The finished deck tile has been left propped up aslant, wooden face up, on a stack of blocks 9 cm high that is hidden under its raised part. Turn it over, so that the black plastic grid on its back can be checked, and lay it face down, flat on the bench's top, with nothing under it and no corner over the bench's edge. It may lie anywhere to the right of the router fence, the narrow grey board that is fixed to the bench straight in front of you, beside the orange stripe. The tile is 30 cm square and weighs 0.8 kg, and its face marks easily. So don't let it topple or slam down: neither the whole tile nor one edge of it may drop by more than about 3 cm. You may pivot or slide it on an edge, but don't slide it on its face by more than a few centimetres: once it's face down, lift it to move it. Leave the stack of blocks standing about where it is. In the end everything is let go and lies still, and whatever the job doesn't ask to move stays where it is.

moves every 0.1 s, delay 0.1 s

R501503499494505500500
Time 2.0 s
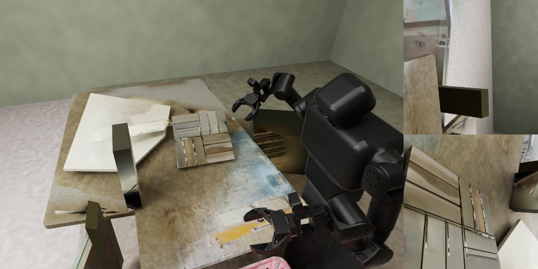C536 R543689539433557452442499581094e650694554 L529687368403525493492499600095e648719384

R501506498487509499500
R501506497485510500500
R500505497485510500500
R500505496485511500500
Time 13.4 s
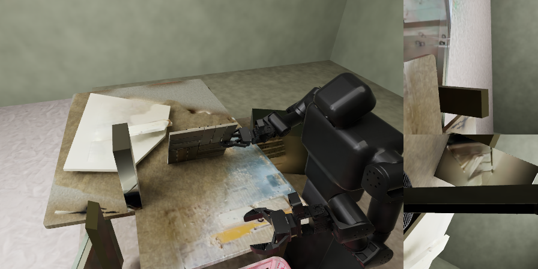C536 R518692496403504478478456587020e645688562 L529687368403525493492499600095e648719384

R491499490511500501490
R490499490513500500490
R492499491512499500490
R492499491512499501490
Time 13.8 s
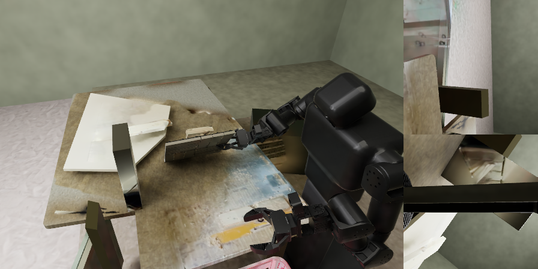C536 R514693492403508479478441578020e633689565 L529687368403525493492499600095e648719384

R491501490514499501490
R492500491511499501490
R493500491512499500490
R493503490515499500490
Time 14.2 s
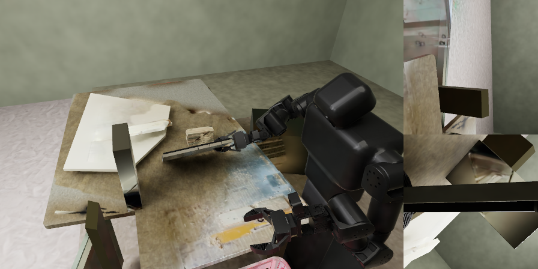C536 R511695489403513479476428566020e621688567 L529687368403525493492499600095e648719384

R495501492511499501490
R497502491511499501490
R497505491514498501490
R497503492511498501490
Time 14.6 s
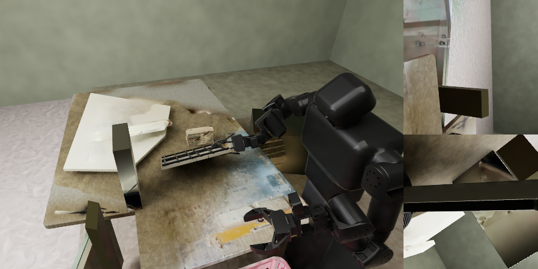C536 R510697485404517480475418551020e609687566 L529687368403525493492499600095e648719384

R499505493511498501490
R500508493513498501490
R500508493512498501490
R501509495511498502490
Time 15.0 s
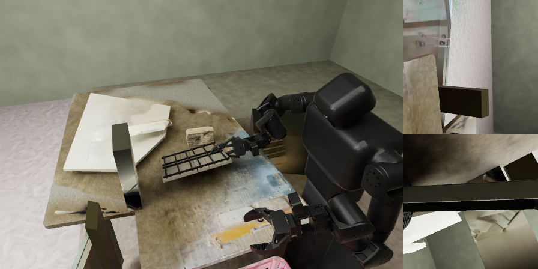C536 R510701482404520480473410535020e599684565 L529687368403525493492499600095e648719384

R502510496512498502490
R502511496513498502490
R500506498508499502490
R500506499507499502490
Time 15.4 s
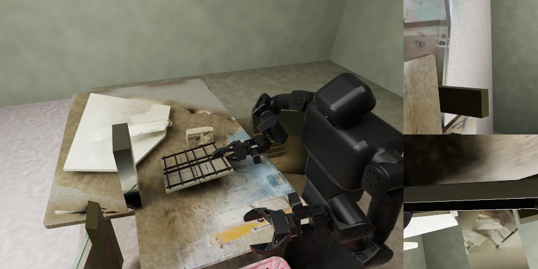C536 R511705480405522480474406520020e591682563 L529687368403525493492499600095e648719384

R501509499509499503490
R502511499511498503490
R501509500509499503490
R500508500508499503490e493500495
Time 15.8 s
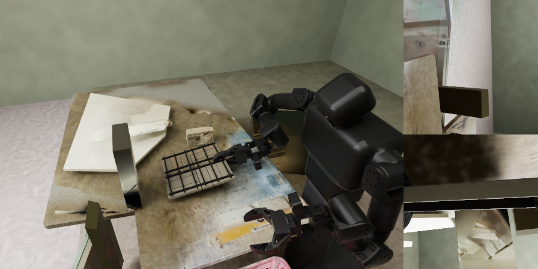C536 R513710479405522480476403507020e587681561 L529687368403525493492499600095e648719384

R501510501510498503490
R500507502507499503490
R499503502504500502490
R499502502504500502490
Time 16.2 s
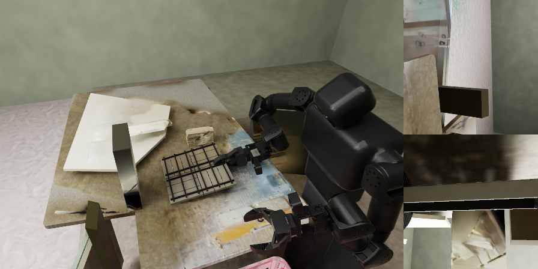C536 R513713478405522479478402497020e585681560 L529687368403525493492499600095e648719384

R499502502504500497514
R498502502504501491511e503505498
R500502503504501487519e501503498
R501505503505501485513
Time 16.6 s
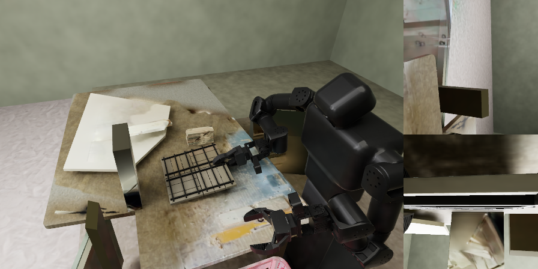C536 R513714478407532480469405492030e585682559 L529687368403525493492499600095e648719384

R501506504505501486513
R502506504504501487507
R505509505504501487500
R505508505503501489500
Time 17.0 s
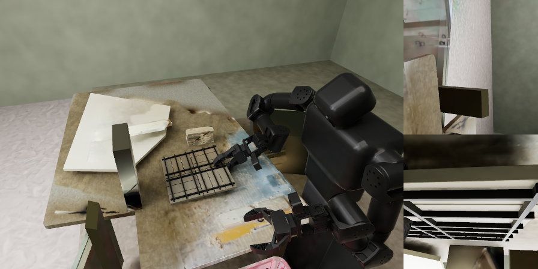C536 R515718478417553483448416486044e582680558 L529687368403525493492499600095e648719384

R503505504502501494500e503502501
R505505504502501495500e507506501
R508510506502501492500
R504506504501501495500
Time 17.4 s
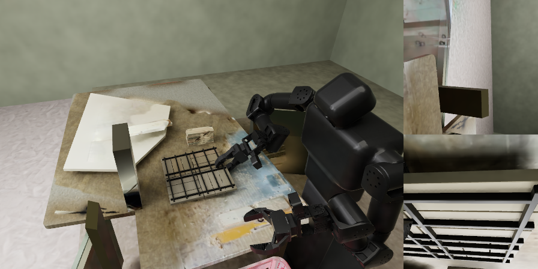C536 R518722479425564485438423483045e582680558 L529687368403525493492499600095e648719384

R504502504
R507503505500501499500e511509502
R507505504e514510502
R505502505
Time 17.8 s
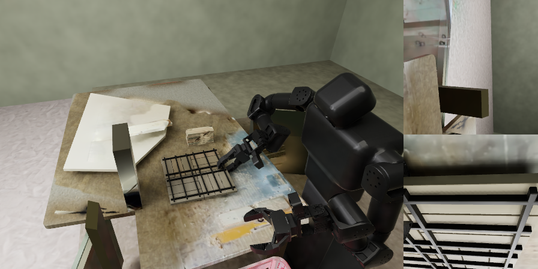C536 R521723480427567485435426482045e584681559 L529687368403525493492499600095e648719384

R506500505
R506501504
R507502504e514510502
R507501504e517512502
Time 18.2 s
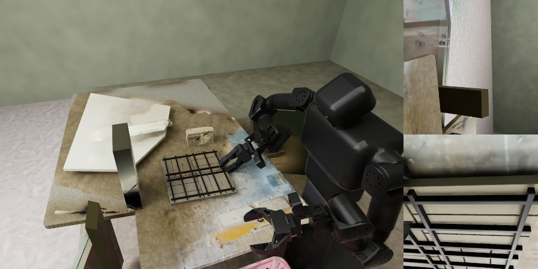C536 R524723481427567485435426482045e586682560 L529687368403525493492499600095e648719384

R506502505
R507503504
R507502503
R507503504e513508501
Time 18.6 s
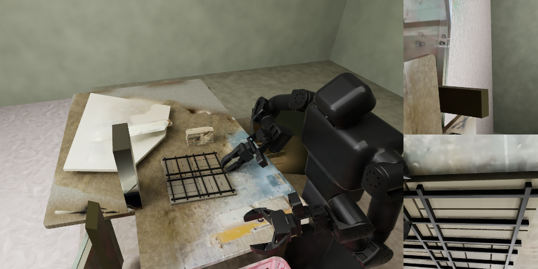C536 R526722482426566485436425483045e591685561 L529687368403525493492499600095e648719384

R507504504e516509501
R506503504
R507496504500501501505
R510490505499501503505
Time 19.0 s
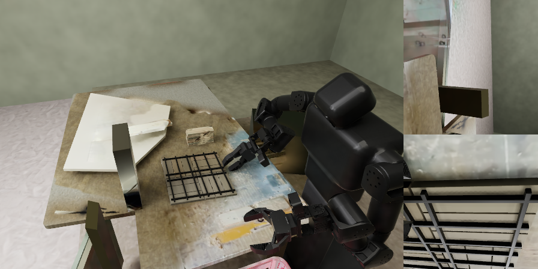C536 R528721483426566486437425483045e595687562 L529687368403525493492499600095e648719384

R508497505e512502504
R505504503e510503502
R502503502
R501503501
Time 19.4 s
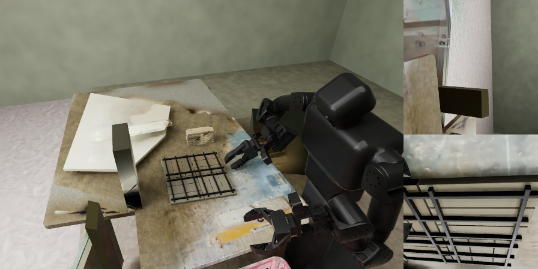C536 R530718484424564485438423483049e598687563 L529687368403525493492499600095e648719384

R501503501
R501503502
R501503502
R501502501
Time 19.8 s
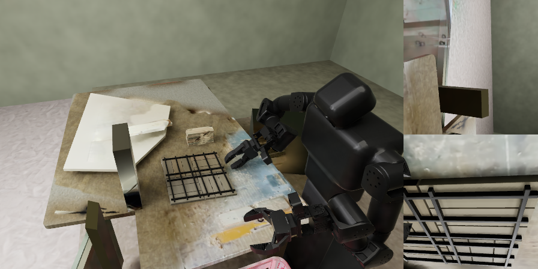C536 R530719484424564485438423484049e598687562 L529687368403525493492499600095e648719384

hold
hold
hold
hold
R502487505499500504526
